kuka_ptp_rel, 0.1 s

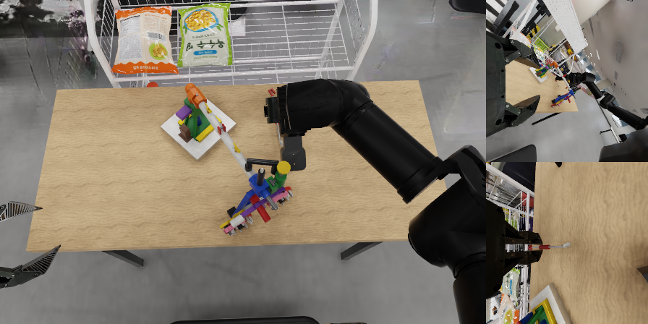R joints -58 -18 64 -59 84 -45 47, 628 -91 39, 48 3 -88, -7 100 0, 10. L joints 35 30 38 -104 26 -29 -82, 304 331 231, 49 -84 -23, -80 -34 -49, 68. Camera 157 10 846, 38 -2 -92, -3 -100 0

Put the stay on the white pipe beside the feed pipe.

R: PTP_REL {A1 -0.91, A2 -0.63, A3 -1.17, A4 0.20, A5 -2.59, A6 -2.25, A7 -0.28}
R: GRIP(0.0)
L: GRIP(68.5)
